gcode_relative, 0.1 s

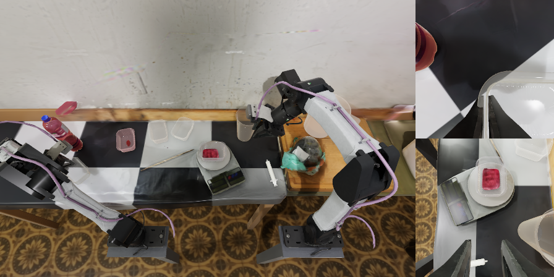R 307 -113 239, -1 57 -82, 100 0 -2, 28. L 279 631 54, 39 -35 -85, -60 -80 6, 4. Camera -120 44 883, 53 2 -85, 0 -100 -2

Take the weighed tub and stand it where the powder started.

T1 G91 G1 X0.0 Y0.0 Z0.0 A0.0 B0.0 C0.0 S26.9
T2 G91 G1 X-0.7 Y-1.2 Z-1.3 A-0.1 B0.3 C0.0 S0.0
